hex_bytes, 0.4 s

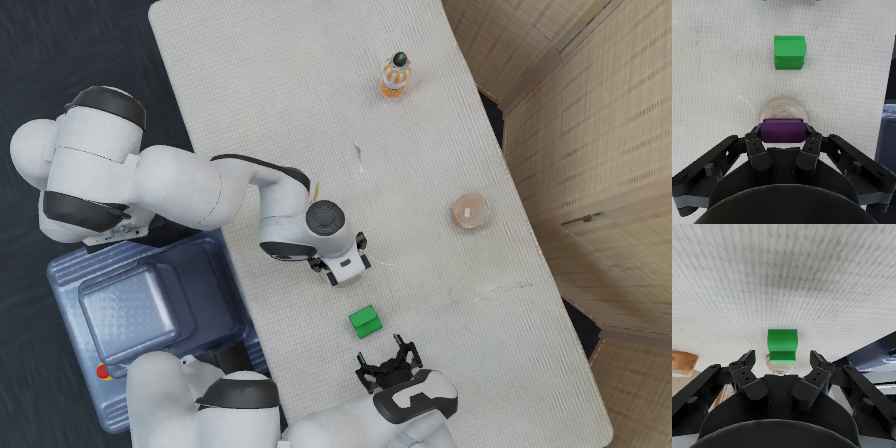R 99 1423 -132, -33 71 63, -89 -1 -46, 85. L 11 1404 70, 10 98 -18, -89 0 -46, 59. Camera 1495, 0 99 11, 100 0 0

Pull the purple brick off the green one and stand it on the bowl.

7FF8027FF80080080001680F7F3812800800800C76
